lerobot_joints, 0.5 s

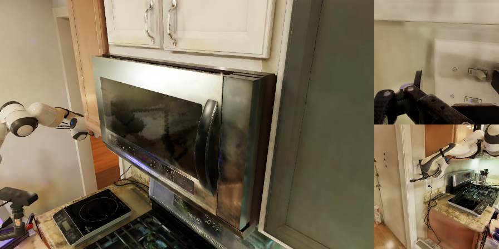R joints 133 -32 -129 -113 22 211 48, 793 -101 377, 94 -7 -32, 32 -3 95, 88. Camera -126 -1543 1008, 70 62 -35, 67 -74 0
{"j1.pos": 133.1, "j2.pos": -31.7, "j3.pos": -128.8, "j4.pos": -113.0, "j5.pos": 21.6, "j6.pos": 211.1, "j7.pos": 48.3, "grip.pos": 100}

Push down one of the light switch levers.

{"j1.pos": 134.8, "j2.pos": -32.0, "j3.pos": -130.7, "j4.pos": -113.1, "j5.pos": 23.9, "j6.pos": 209.7, "j7.pos": 46.9, "grip.pos": 100}
